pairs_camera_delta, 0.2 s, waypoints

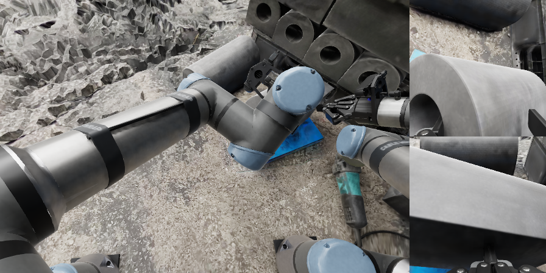R 376 -92 705, -52 -16 84, 73 -59 34, 1. L 215 -106 643, 22 -10 97, 63 -74 -22, 87. Camera 755, 4 -45 -89

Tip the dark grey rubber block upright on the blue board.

R: position x=+8 y=-11 z=-2 rotation rx=+0.6 ry=+0.7 rz=+0.2 grip=+1 | L: position x=+13 y=-18 z=-10 rotation rx=-1.6 ry=-2.6 rz=+0.7 grip=+1
